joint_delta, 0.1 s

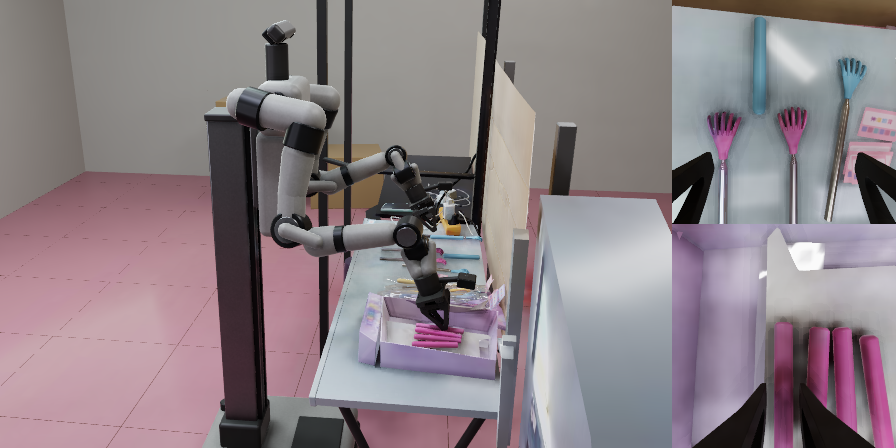R joints 11 16 12 -115 16 79 1, 474 -309 53, 38 -5 -92, -13 -99 -1, 21. L joints 20 13 8 -135 24 84 6, 458 206 114, 49 -13 -86, -1 -99 14, 89. Torso joints 685. Base. Camera 371 -1763 828, -10 93 -34, 99 11 0

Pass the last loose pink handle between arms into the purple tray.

R502499511446506546500518 L500500500500500500500501 B500500500
